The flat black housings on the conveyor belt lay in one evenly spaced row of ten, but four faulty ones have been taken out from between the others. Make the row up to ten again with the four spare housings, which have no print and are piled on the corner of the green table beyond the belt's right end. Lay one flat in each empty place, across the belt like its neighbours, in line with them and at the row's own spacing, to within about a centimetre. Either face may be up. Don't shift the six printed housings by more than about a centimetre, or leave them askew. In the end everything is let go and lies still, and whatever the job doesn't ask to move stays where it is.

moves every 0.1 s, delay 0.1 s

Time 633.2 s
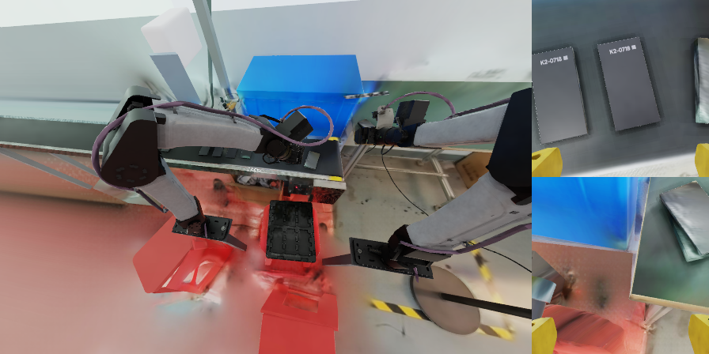C559 R598621375496570571600501505072 L513614347523583551595492470071

R522494514503481501500 L518509485500501506500
R519496513503481501500 L516511487500501506500
R518497514503479501500 L517512490500501506500
R524499517503478502500 L523512490500501506500
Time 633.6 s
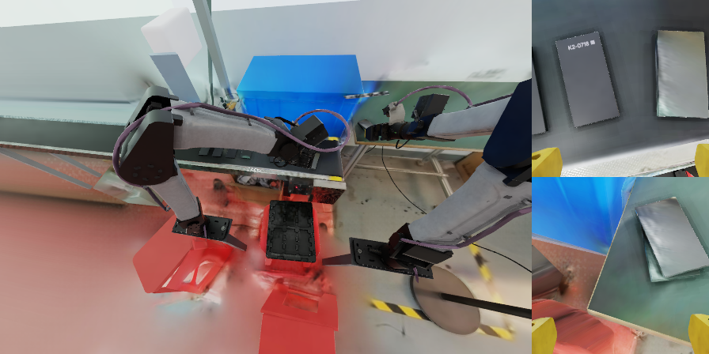C559 R608622379490570571599501514072 L521615343524583550594493466071

R527502516503480502500 L524515492500502506500
R521504512503482502500 L519517496500501506500
R511504509503483503500 L512518500500500506500
R505502507503484503500 L508517501500500506500
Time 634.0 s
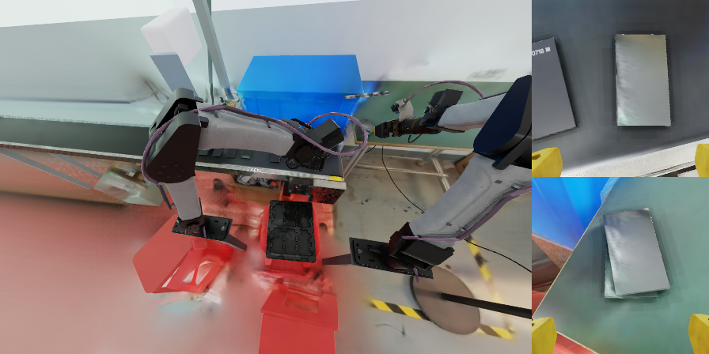C559 R620624385482570569597500526072 L531617342526584548593493463071

R502501507503488504500 L505515502500500505500
R501501506504491504500 L503514503500500505500
R500501505504493504500 L502514503500500505500
R499500505504494504500 L502514503500500505500
